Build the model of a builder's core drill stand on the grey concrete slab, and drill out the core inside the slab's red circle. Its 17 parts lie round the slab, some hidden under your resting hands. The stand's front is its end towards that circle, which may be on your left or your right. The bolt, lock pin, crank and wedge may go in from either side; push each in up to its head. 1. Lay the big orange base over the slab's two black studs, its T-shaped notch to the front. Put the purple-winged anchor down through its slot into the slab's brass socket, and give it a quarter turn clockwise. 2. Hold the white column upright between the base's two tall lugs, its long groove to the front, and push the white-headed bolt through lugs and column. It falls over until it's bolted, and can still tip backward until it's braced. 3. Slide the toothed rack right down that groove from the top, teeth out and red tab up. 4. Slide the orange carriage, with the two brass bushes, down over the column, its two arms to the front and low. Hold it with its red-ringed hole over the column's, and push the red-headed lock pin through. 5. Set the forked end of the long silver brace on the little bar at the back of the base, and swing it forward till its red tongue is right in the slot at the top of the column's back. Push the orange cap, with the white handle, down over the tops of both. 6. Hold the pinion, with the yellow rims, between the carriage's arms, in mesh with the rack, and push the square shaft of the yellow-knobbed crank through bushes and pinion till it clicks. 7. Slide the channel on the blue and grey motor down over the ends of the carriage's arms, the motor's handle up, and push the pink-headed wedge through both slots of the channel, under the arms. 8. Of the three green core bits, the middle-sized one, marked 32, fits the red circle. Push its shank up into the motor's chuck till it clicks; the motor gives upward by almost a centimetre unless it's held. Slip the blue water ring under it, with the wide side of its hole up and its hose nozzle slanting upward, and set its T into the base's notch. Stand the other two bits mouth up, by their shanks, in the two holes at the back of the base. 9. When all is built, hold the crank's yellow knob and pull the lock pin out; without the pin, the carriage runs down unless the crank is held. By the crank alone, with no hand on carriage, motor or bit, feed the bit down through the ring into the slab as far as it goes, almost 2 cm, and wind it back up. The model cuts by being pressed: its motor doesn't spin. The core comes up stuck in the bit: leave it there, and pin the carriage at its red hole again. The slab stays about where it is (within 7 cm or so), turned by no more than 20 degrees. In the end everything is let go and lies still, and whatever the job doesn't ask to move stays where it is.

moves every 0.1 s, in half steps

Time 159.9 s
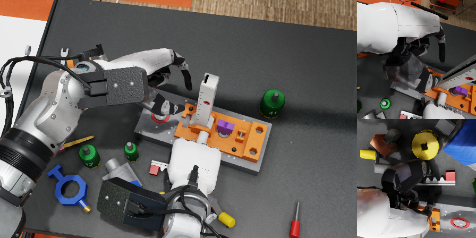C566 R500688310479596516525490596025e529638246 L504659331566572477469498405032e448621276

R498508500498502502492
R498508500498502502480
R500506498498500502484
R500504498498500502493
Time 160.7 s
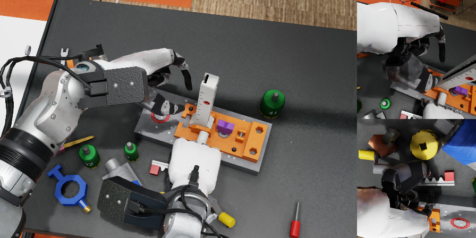C566 R500688310477596515526491596012e529637246 L504659331566572477469498405032e448621276

R499454496
R499442504
R499458506
R501476506
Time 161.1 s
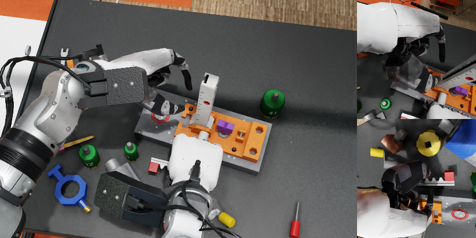C566 R500682309477596514526492596012e531636248 L504659331566572477469498405032e448621276

R501488506
R501490508
R501490508
R502490510
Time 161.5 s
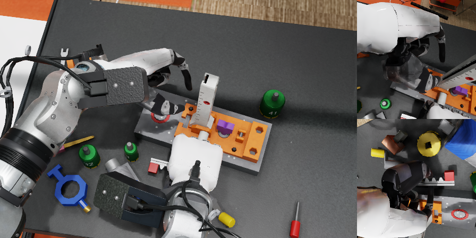C566 R500682309477596514526492596012e531636248 L504659331566572477469498405032e448621276

R501492508
R501494506
R501496504
hold
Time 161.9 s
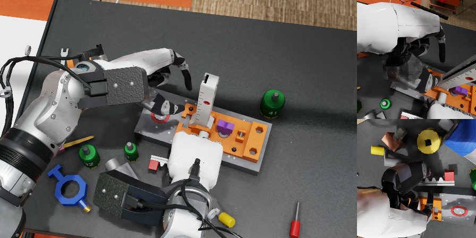C566 R500681310477596516526490596012e531636249 L504659331566572477469498405032e448621276

hold
hold
R502476500510496500493
R504454501521490503493
R505434491529484505493
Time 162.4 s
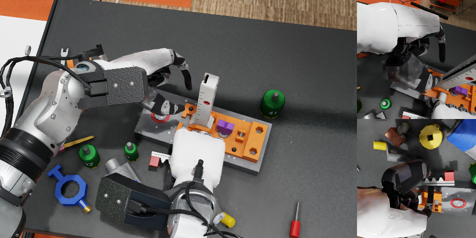C566 R501676311477595522522483596012e535636247 L504659331566572477469498405032e447621276

R511432482529484505493
R509426478533482505493 L493488495492492489500
R511422478533482505493 L486476488484484478500
R513420478533482505493 L481474481475478470494
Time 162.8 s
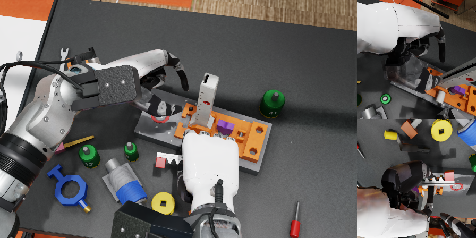C566 R504664307472589536513466593012e544635241 L502657330572566477474495404032e445622274

R514418477535484504493 L478478477471476470494
R506444485523488504493 L478484475469476473500
R499466496513494504493 L477486473469476473500
R500488502 L477484473469474473500
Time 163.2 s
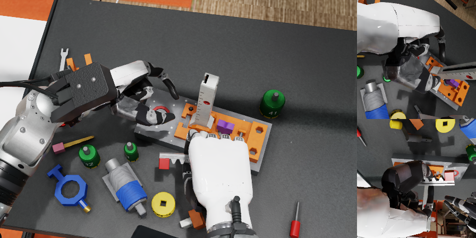C566 R505656305468584544507455589012e550633237 L499656325584549478486480403032e439626269

L475484472469474475500
R504498501 L475484472469474475500
R504498501 L477486469470476477500
L477486469468476477500
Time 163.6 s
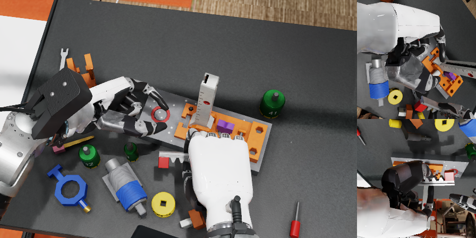C566 R505655305468583545507455589012e550633237 L495654320593533484497464407032e435630263

L474486468468476477500
L474488468466474477500
L474488466466474477500
L478490463466476477500
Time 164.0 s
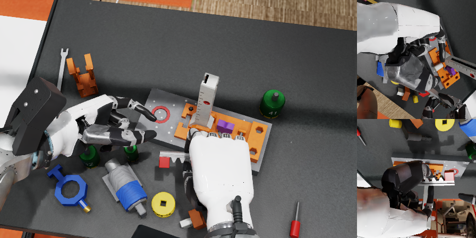C566 R505655305468583545508455589012e550633236 L491652315598518495505446416032e433633257

L479490461466476477500
L481492461466478477500
L481494459466478477500
L481496457464478480500
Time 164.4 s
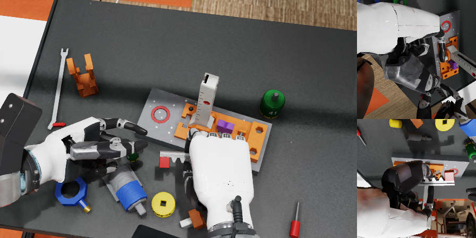C566 R505655305468583545508455589012e550633236 L488650310600505507509430429032e435637250

L483498456464478480500
L484500454464480480500
L486504454463480482500
L492504463474488488500
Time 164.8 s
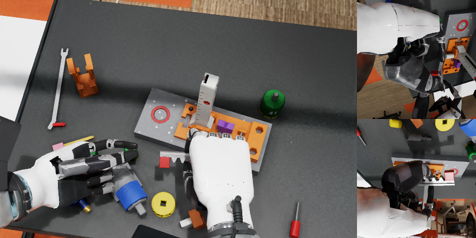C566 R505655305468583545508455589012e550633236 L485649305597497523510417444032e441641245

L504502463475492486500
L511508466475492484500e501506469
L516506465477494484500
L518506477486498490500
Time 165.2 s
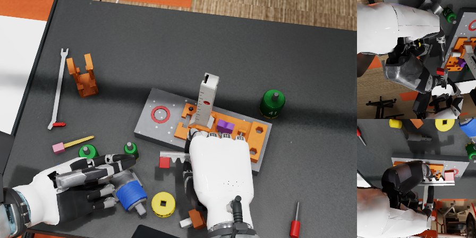C566 R505655305468583545508455589012e550633236 L485650302595494530508411454032e441642242

L524506486493502493500
L524514488493504497500e484496488
L523516490494504499500e478494487
L521516490496504499500
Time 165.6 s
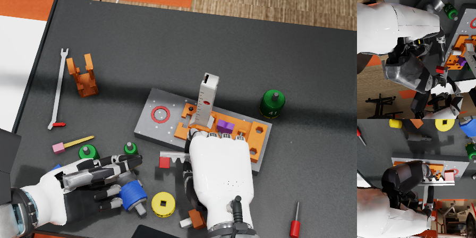C566 R505655305468583545508455589012e550633236 L487650302595492531507411456032e439642241

L520510489495504497500
L510512486
L508512485496504501500
L508508485496504499500
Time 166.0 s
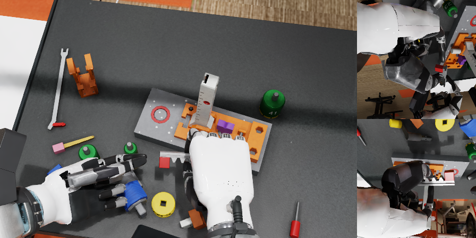C566 R505655305468583545508455589012e550633236 L488650302595492531507411456032e440642241

L508510485496504499500
L506510485496504499500
L506506489
L503504493
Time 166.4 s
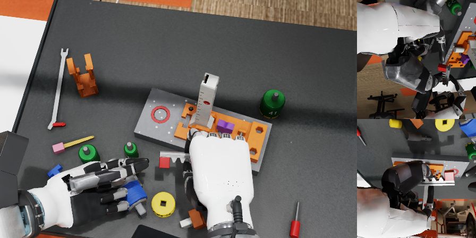C566 R505655305468583545508455589012e550633236 L489651301595492530506410457032e439642240

L501504496
hold
hold
hold
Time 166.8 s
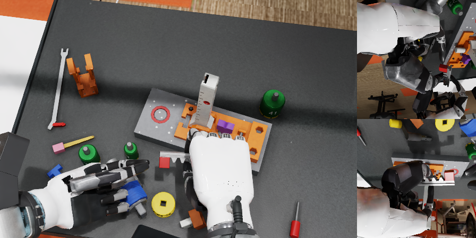C566 R505655305468583545508455589012e550633236 L489652300595492529506410457032e440642240

hold
L511508502500498500500
L521514503500494502500
L517512503
L513510506e493498495
